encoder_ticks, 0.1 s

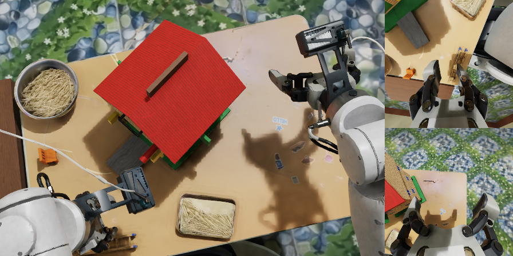R joints -99 -78 93 -127 -76 -4 66, 454 -232 170, 80 14 -58, 17 -99 -1, 126. L joints 79 -38 -42 -132 48 -17 -76, 239 147 94, 10 -25 -96, -97 -26 -3, 38. Camera 164 8 949, 25 -4 -97, -14 -99 0
917,1156,3109,599,1182,2000,2794,126,2947,1621,1566,543,2589,1855,1181,38

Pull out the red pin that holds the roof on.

917,1156,3109,599,1182,2000,2794,126,2949,1585,1493,515,2563,1992,1215,33
